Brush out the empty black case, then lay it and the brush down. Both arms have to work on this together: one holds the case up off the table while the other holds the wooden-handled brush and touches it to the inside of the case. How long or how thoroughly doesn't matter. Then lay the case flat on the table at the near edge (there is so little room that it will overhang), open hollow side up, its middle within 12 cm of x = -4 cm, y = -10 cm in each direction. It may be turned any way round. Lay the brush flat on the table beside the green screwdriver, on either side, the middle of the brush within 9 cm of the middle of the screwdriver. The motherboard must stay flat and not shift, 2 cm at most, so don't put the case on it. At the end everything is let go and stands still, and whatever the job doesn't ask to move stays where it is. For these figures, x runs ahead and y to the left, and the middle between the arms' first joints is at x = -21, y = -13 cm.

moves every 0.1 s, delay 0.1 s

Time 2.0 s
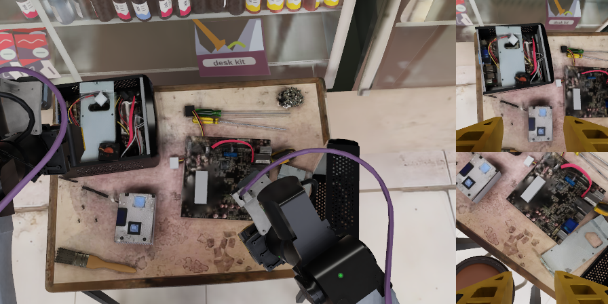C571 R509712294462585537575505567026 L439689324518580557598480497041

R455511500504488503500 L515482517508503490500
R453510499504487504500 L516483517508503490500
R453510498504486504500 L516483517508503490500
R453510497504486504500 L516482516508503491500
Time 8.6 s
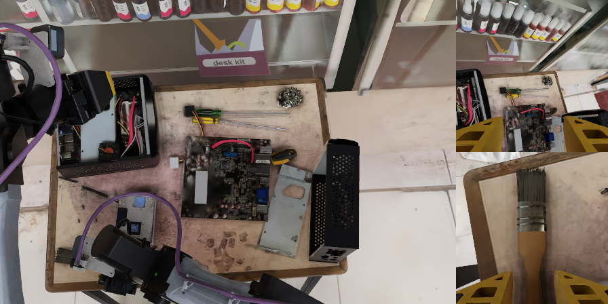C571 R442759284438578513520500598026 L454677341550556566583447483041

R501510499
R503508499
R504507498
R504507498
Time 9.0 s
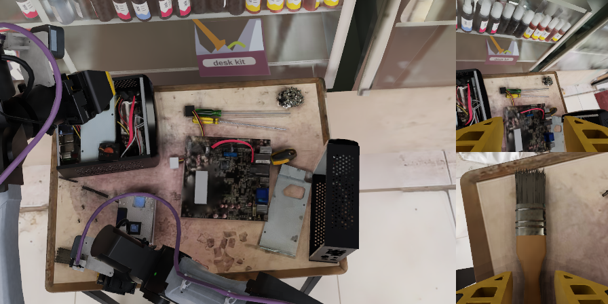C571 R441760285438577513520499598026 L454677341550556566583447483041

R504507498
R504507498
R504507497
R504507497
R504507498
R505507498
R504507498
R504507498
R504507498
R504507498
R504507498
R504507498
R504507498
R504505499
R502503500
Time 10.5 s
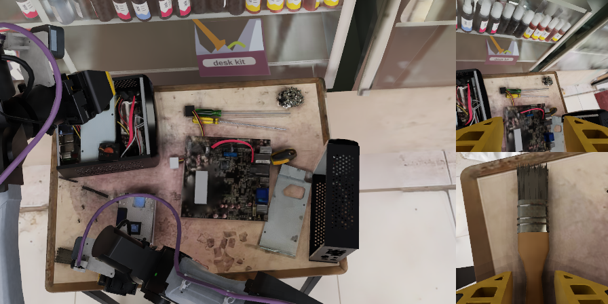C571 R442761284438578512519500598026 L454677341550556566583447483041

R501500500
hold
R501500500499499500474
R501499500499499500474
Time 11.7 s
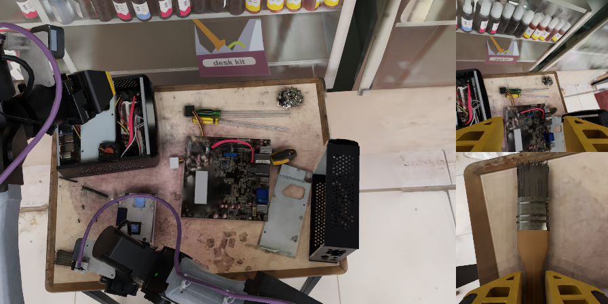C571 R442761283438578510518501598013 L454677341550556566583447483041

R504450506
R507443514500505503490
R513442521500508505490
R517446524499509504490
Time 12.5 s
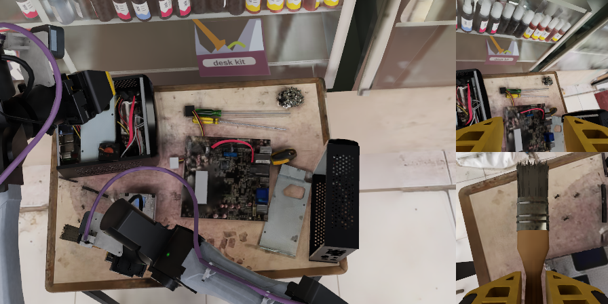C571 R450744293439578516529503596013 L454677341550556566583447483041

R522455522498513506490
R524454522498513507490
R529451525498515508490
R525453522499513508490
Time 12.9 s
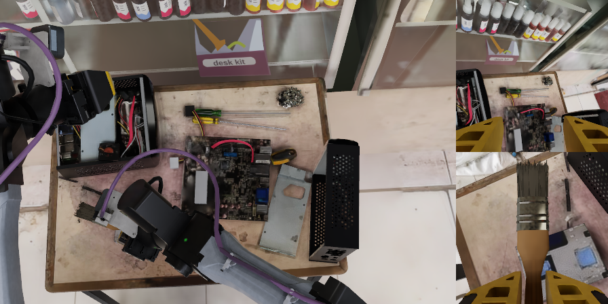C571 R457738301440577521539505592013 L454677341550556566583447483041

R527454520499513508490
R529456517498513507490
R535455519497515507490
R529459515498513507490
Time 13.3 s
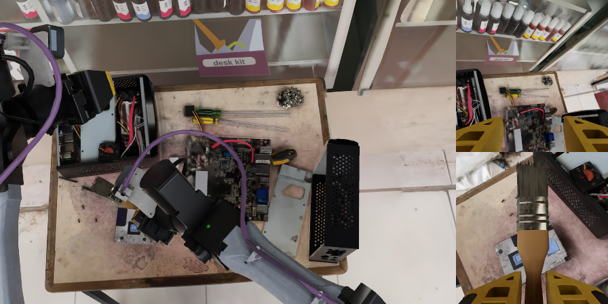C571 R465731307439575527549508587013 L454677341550556566583447483041

R531458513499513507490 L501501502500501499500
R532457511499513507490 L503501503
R539456513498515508490 L504502504500501498500
R533460511499513507490 L503501503
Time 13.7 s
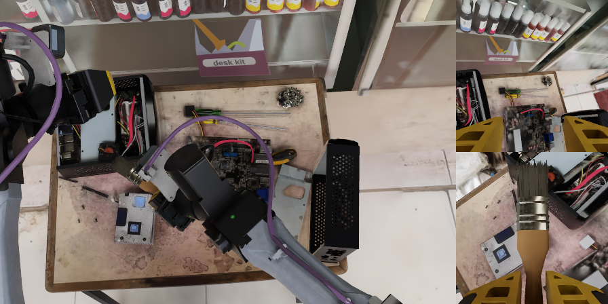C571 R474724313440573533558511581013 L455678341551556566582446482041

R534461508499513507490 L508503508500501496500
R535463505498514507490 L514506512500501494500
R541460506498515507490 L518510517499502492500
R536463505499514507490 L514511514499501493500
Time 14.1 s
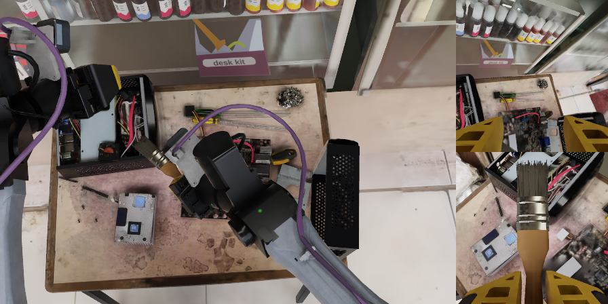C571 R483718317442571539567515573013 L458676344554552566580444479041

R536464502499514507490 L519517516497502491500
R537465499499514507490 L525521519496502489500
R544463500499516508490 L533522522496504486500
R537466498499513507490 L526521518496503488500
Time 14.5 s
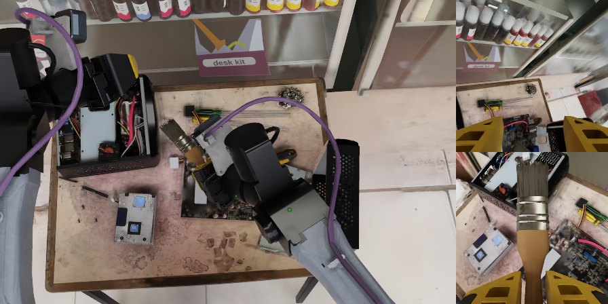C571 R494711320444569546575518564013 L466680350561547564573436477041

R537468495499513507490 L526519516496503488500
R537470492498514507490 L530518515497504487500
R544467492499516508490 L537520515496505486500
R537469492500514507490 L530520512496504488500
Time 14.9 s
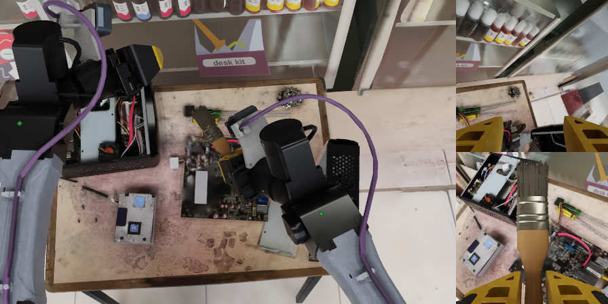C571 R505705322447567552582522553013 L476684355570540560564427474041

R536470490500514508490 L529521510495504488500
R537472488499514508490 L531520507495505487500
R544471488499516508490 L538521506495507486500
R535473488500514507490 L530521504495506489500
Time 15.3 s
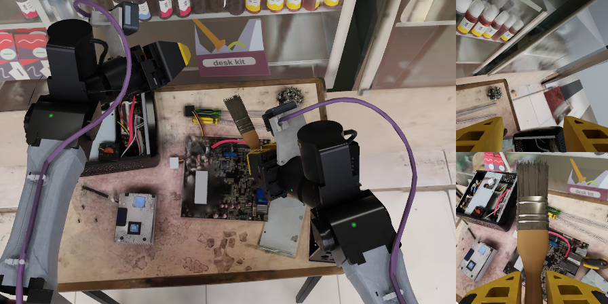C571 R516700322452564559587527542013 L486688357578533554553419474041

R534472486501514507490 L530522501494506489500
R535471485501514508490 L530522498494506489500
R543469484501517509490 L537524496493508488500
R533471485502514508490 L529522496493506491500
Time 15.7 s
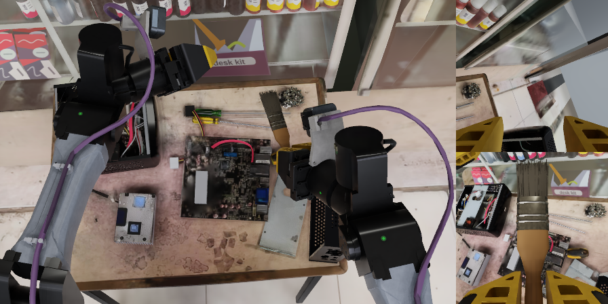C571 R528696321458563565591531529013 L497693357585526546541413474041

R530470482503513508490 L527523493493506491500
R531468479503514508490 L527523490492507490500
R538466478504517509490 L532525487492509489500
R539464474505519509490 L536530482490511489500
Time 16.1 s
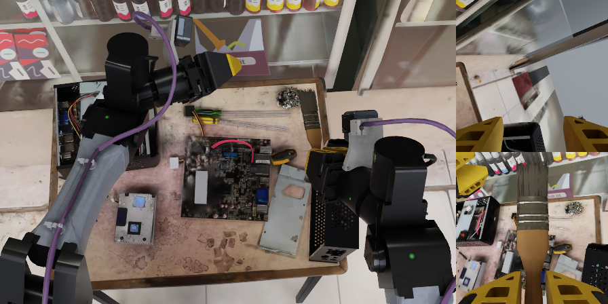C571 R539692318464560571592536516013 L507697355591520537530408476041

R536463471505518509490 L534531478490511490500
R533464470505518509490 L531528477490511490500
R531466468505518508490 L529524475491511491500
R528469466505518508490 L527524472490511491500
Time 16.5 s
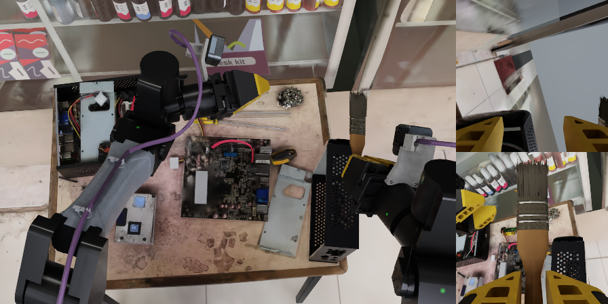C571 R551685313475556579591541500013 L519705348596513524518403481041

R525471464505517508490 L525525470490511492500
R523471463506517508490 L523526468490511493500
R519472462507517508490 L521527467490511494500
R515474463507516507490 L519525467490511495500
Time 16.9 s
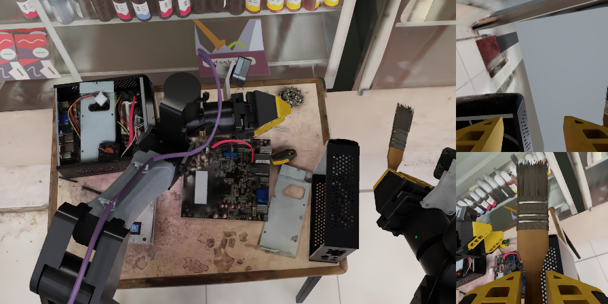C571 R561680305487552584587546485013 L529711339599507510508401488041

R508478470506512506490 L512520476492508496500
R505480474505510505490 L508518479493506497500
R503482476504509505490 L505517482494505498500
R503483476504509505490 L504518481493505499500
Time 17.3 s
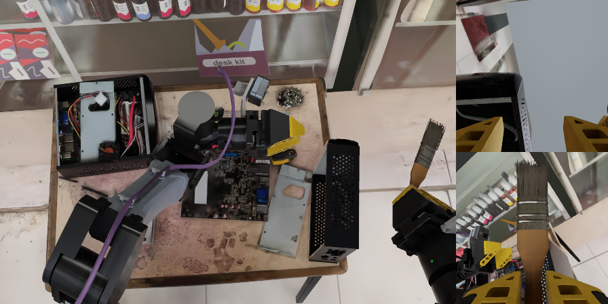C571 R565677299494549587583550477013 L533714332600502500502400493041

R501483477505509504490 L504519483493504500500
R499483478505507503490 L503519485493503501500
R498484481505506502490 L501518488494502501500
R498485482505506502490 L500518490495502501500
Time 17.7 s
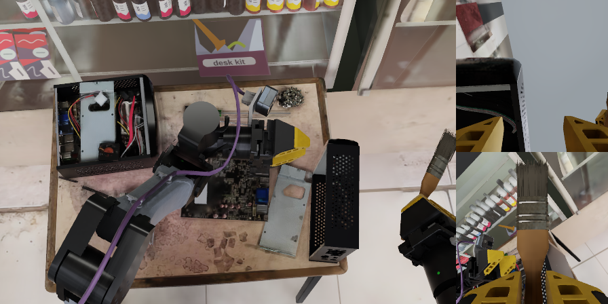C571 R567675296499548588580553472013 L536715327600500495500400495041

R497485483505506502490 L500519490494502501500
R497485482505506502490 L500520490494502502500
R498486482505506502490 L501520489494501502500
R497487484504505501490 L500518492495500502500
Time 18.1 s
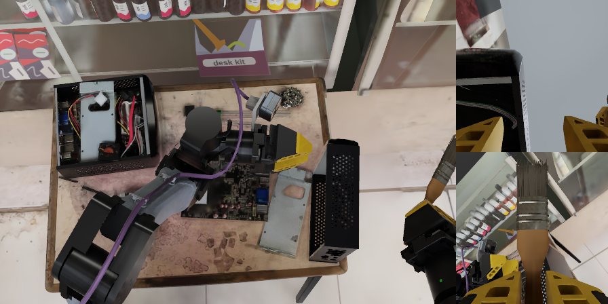C571 R568675293502547588578554469013 L537716325600499492499400497041

R495487487504503501490 L498517495495499502500
R494487489504502501490 L497516498496499502500
R494486489504502500490 L497516498496499502500
R494487489504502500490 L497517498496499503500
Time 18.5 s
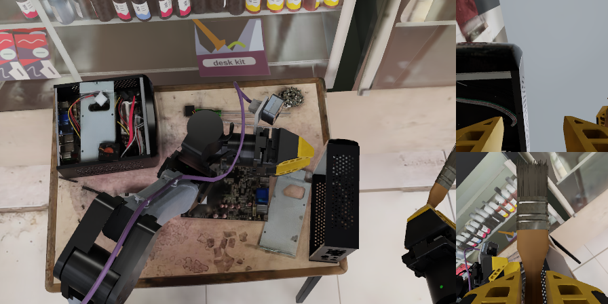C571 R568674292502546589578555469013 L537716324600498490498400497041

R495487489504502500490 L497517499495498503500
R495487489504502500490 L497516499495498503500
R495487489504502500490 L497516499495498503500
R495487489504502500490 L497516499495498503500
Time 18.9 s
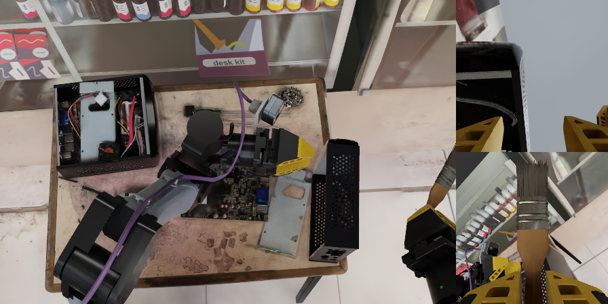C571 R568674292502546589578555469013 L537716324600498490498400497041

R495487489504503500490 L497516499496498503500
R495487489504503500490 L497516499496498503500
R495487490504502500490 L497514500496498502500
R495487489504503499490 L498512501497498502500
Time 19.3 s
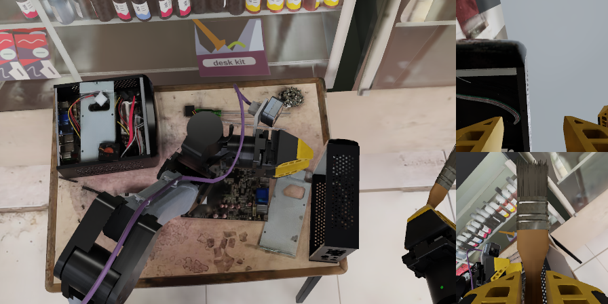C571 R568674292502546589578555469013 L537717323600499490499400498041

R495487490504502499490 L498512501497498502500
R495487490504502499490 L498512501497498502500
R496487489504503499490 L498512501497498502500
R495487489504503499490 L498512501497498502500
R496487489504503499490 L498512501497498502500
R496487489504503499490 L498511501497498502500
R496488490504503499490 L498510501497498502500
R496488490504503499490 L499506502
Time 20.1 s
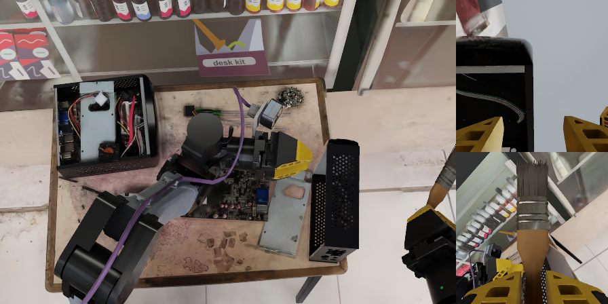C571 R568674292502546589578555469013 L537719323600500490500400500041

R496488490504503499490 L499504502
R496488490504503499490 L499503502
R496488490504503499490 L499503502
R497488490504503499490 L499503502
R496488490504503499490 L502502502
R498490492503502499490 L504501502
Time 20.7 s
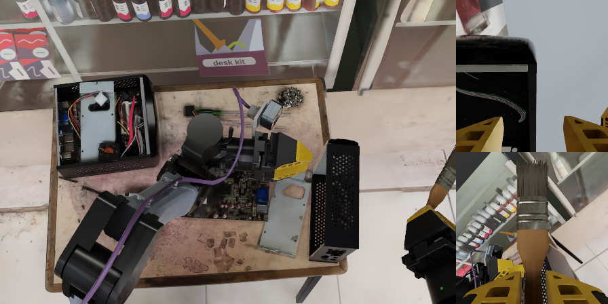C571 R568674292502545589577556469013 L537719323600500490500400500041

R498490492502502499490 L512499501
R498491493502502499490 L519497500
R498492494 L526495501
R499494494 L528493503
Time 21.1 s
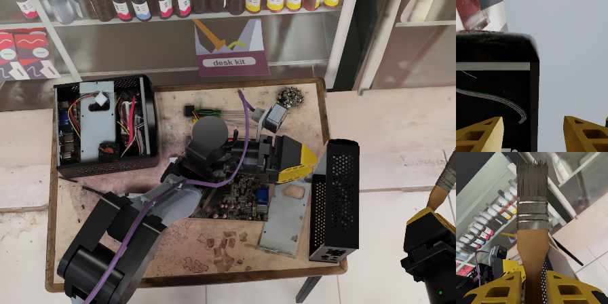C571 R567672291503544590578556470013 L540720321599500489501400501041

R499494494 L525492506500497500500
R498494494 L516494508500496500500
R498494494 L514496509500496500500
R499494494 L513496509500496500500
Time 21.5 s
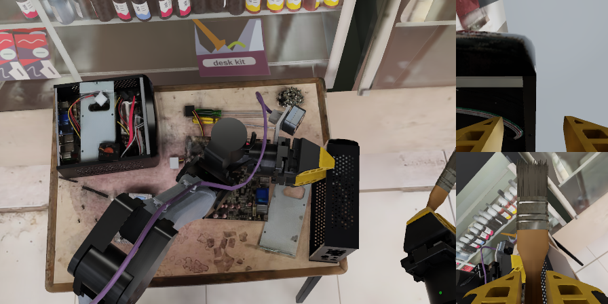C571 R567672291503544590578556470013 L546719320599500489500400501041

R499494494 L514495508
R499494494 L514494506
R499494494 L513494506
R499494494 L513494507
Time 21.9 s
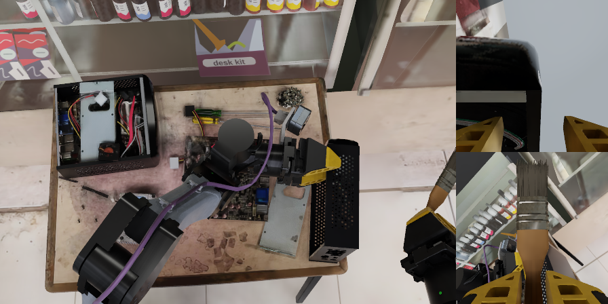C571 R567672291503544590578556470013 L549719320599500489500400501041

R499495495 L513495507
R500498497 L511495507
L508495507
L505494507
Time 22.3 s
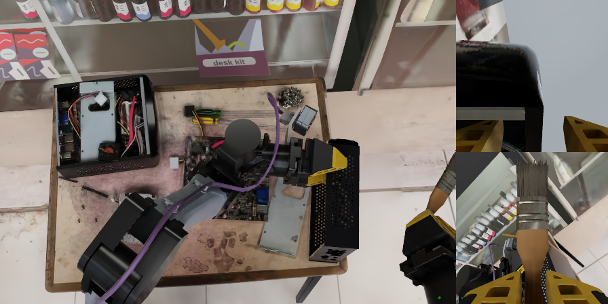C571 R566671290503543590578556471013 L551720320599500490501400501041

L504494507
L504494507
L504493507
L504493507
L504493507
L504493507
L504493507
L504494506
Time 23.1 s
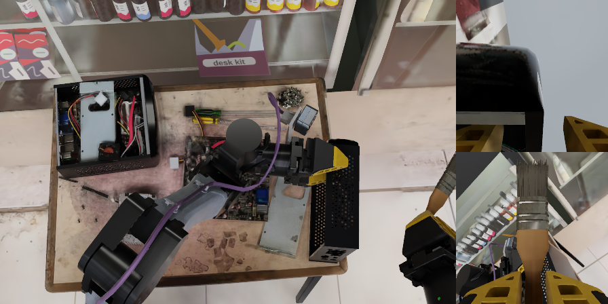C571 R566671290503543590577556470013 L552719321600500491500400501041

L502497503
hold
hold
hold
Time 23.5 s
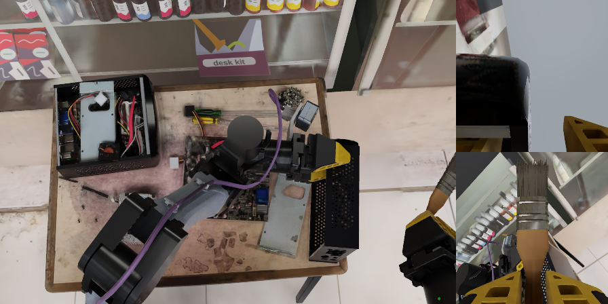C571 R566671290504543590577556470013 L552718322600500492500400501041

hold
L501500500500501500460
L501500500500501500460
L501500500500501500482
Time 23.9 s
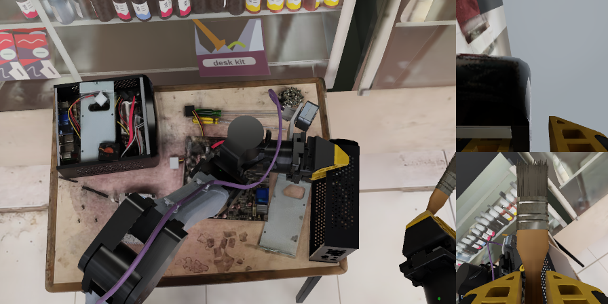C571 R566671290504543590577556470013 L552719322600501492501400502003

L500497499
L500497499
L500497499
L500497499
L500497499
L500497499
L500497499
L500495500
L501492500
L501481500502500499499
L500471500503500498499
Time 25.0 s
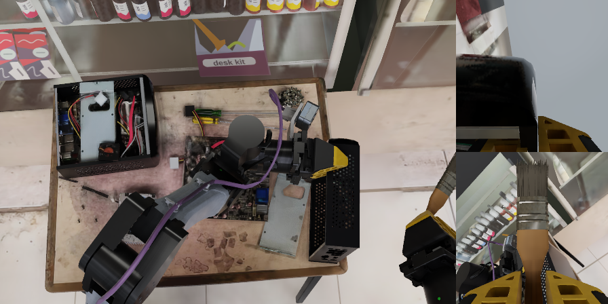C571 R566671290504543590577556470013 L553719322600501492502400502003

L500460499504500497499
L499448498505500495499
L498445497507500494499
L496441495508500493499
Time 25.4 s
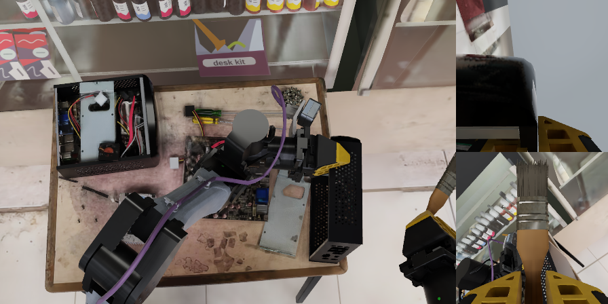C571 R566671290504543590577556470013 L554718324600504492505400506003

L496442494509500492499
L496443494511500491499
L496443495512500490499
L496443495512500490499
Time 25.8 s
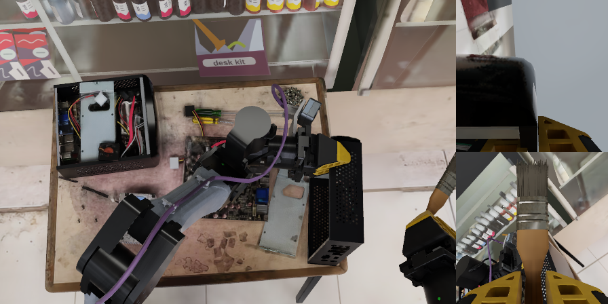C571 R566671290504543590577556470013 L553718323600506492506401508003

L496443495512500490499
L496443494512501490499
L496443494512501490499
L496443494512501490499
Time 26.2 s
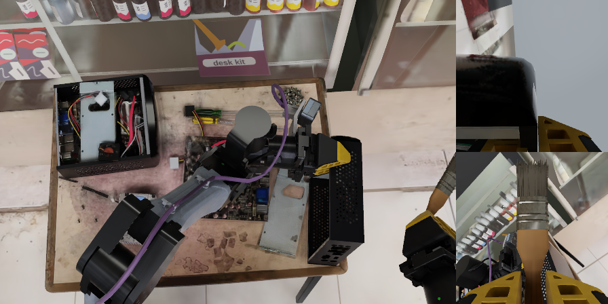C571 R566671290504543590577556470013 L553718324600506492507401508003

L496443494512501489499
L496443494512501489499
L496443494513501489499
L496443494513501489499
L496443494513501489499
L496443494513501489499
L496443494513501489499
L496444494512501490499
L496446494512501490499
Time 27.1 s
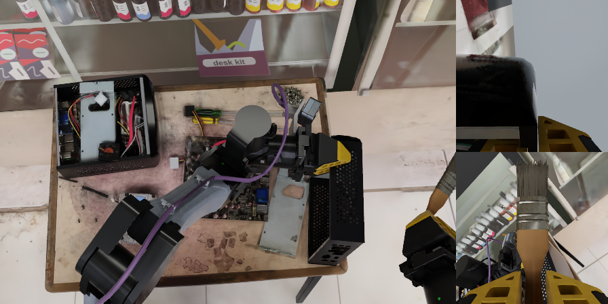C571 R566671290504543590577556470013 L553715323600505492506400507003

L497455496510500491499
L497468496508500493499
L498477497507501494499
L498478497506501495499
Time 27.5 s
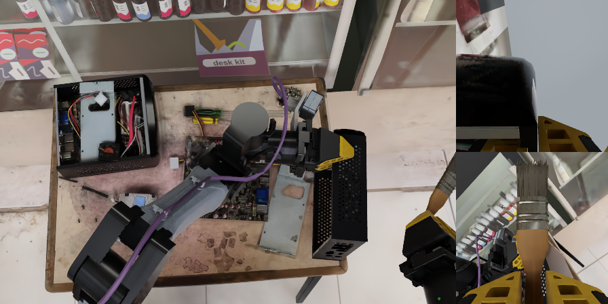C571 R566671290504543590577556470013 L553709323600502492503400503003

L498474497506500495499
L498469497506500495499
L496461503506499495499
L493452508505497496499
L486448519504493496499
L479449528503490498499
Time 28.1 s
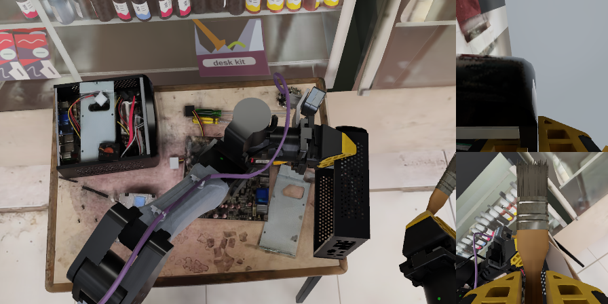C571 R566671290504543590577556470013 L554705324600503493503400504003

L478458529502490498499
L473468535500487500499
L472477538499485501499
L471480538497485502499
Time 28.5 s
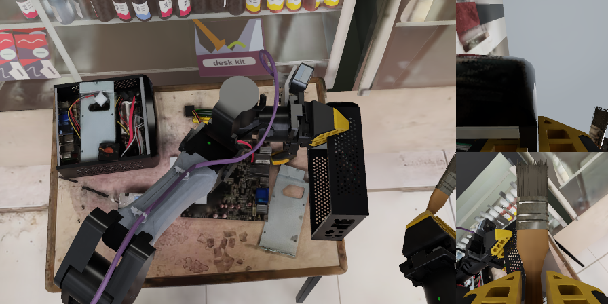C571 R566671290504543590577556470013 L547698333600504502504400506003

L469478539498485501499
L466474540499484501499
L465473538500484500499
R499501500 L463473536499484500499
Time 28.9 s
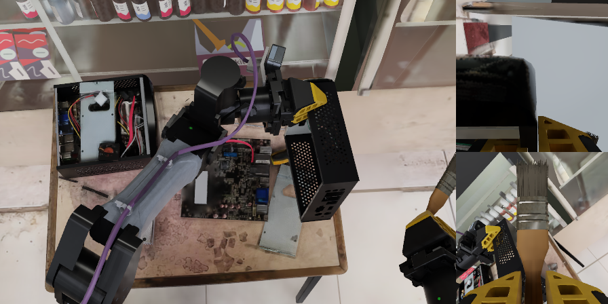C571 R566671290504543590577556470013 L538698345598510516507401514003

R499501500500500501490 L462472534499485500499
R498502500 L463471531499486500499
R492507501497499503490 L461469530500485500499
R486511501495498505490 L459469528500485501499
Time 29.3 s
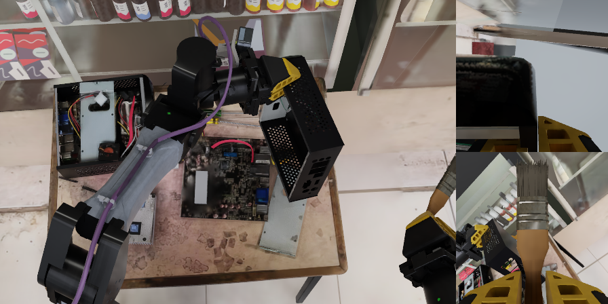C571 R566671289504543590577556470013 L528698356594515530509403521003

R482515500494498507490 L459470526499486501499
R477523496491498508490 L457470525499485501499
R473530493488499509490 L455470524499485501499
R472532491487500509490 L458471521499486500499
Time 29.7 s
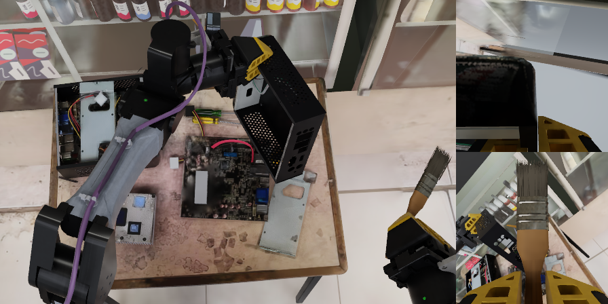C571 R557675289494548587576559473013 L516697365588521542509405528003

R475532487488502507490 L465473517499486500499
R478531484489504505490 L472474513499486501499
R479531482490505504490 L477474510499486501499
R478527484494504503490 L486475506498483502499
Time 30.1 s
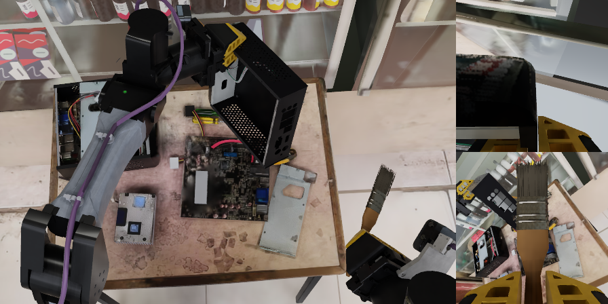C571 R544683283481557580575561475013 L507698371581528552508407536003

R479524487498505502490 L493476504497480503499
R491516494500508500490 L495475502499483502499
R492511505500509500490 L502475499500482502499
R488509515499509500490 L505476496500481503499
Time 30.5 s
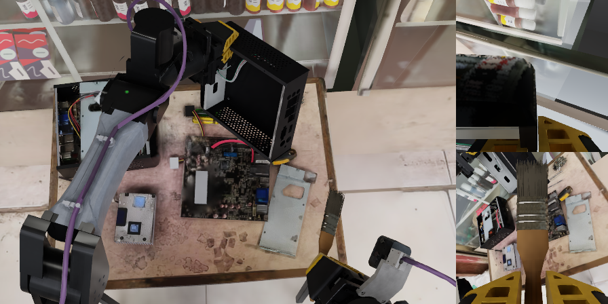C571 R535688279474558577575563478013 L505699372569537563508411544003

R484510514498504499490 L502475497501483502499
R475512522496499499490 L499473496502482502499
R474511530495498500490 L495471497503481502499
R472509531495496502490 L492469498505480502499
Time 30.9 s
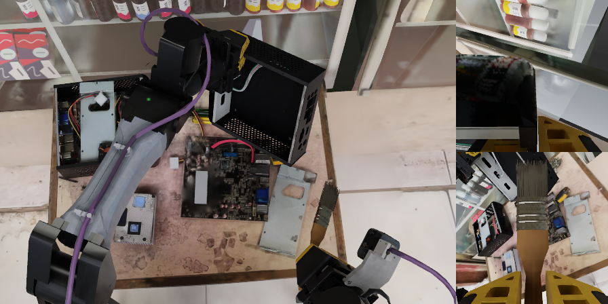C571 R531691284478561576574562472013 L508702370556546569508414551003

R470511535495491502490 L493467495506480502499
R470509536496488503490 L492467493506480502499
R474506535498488504490 L491467493506480502499
R477504524499488503490 L490467496507484500499
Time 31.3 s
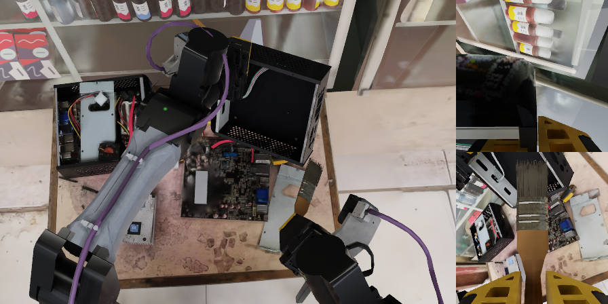C571 R525695295476566571573560468013 L510702367542552575507416554003

R479502520501488503490 L488467498508485500499
R484500519502489503490 L487467499508486499499
R487500520502491503490 L488466498508487499499
R488503519501491502490 L490466497508489499499
